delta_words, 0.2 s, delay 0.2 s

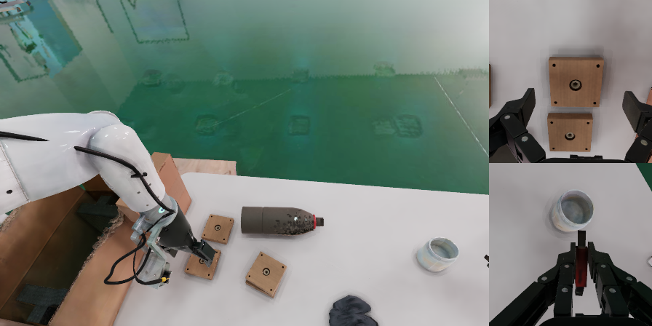R 438 559 172, -14 84 52, 70 -28 65, 13. L -207 630 238, 0 100 -1, -96 0 28, 94. Camera 712, -9 75 66, 99 12 0

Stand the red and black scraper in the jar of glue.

R left 7 up 17 away 21 tipaway 10 cw 10 tipleft 11 close 13 L right 0 tipaway 0 open 1
